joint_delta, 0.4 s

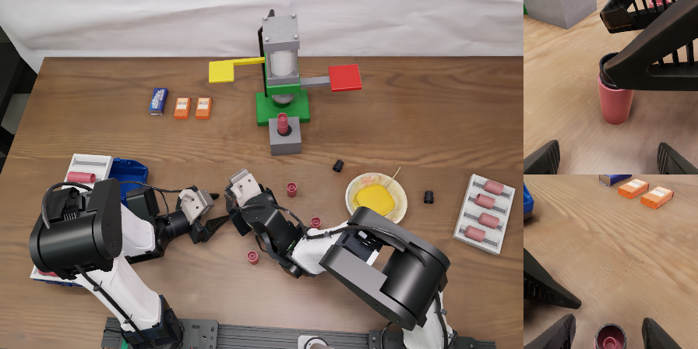R joints 56 116 46 44 14 7, 306 133 71, 69 59 -42, 65 -76 0, 45. L joints 15 109 18 38 60 49, 287 178 22, 52 -75 -40, -82 -57 0, 59. Camera -6 -4 856, 41 10 -90, 6 -100 -8

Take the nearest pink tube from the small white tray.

R486276384294618714490 L500500500500500500499
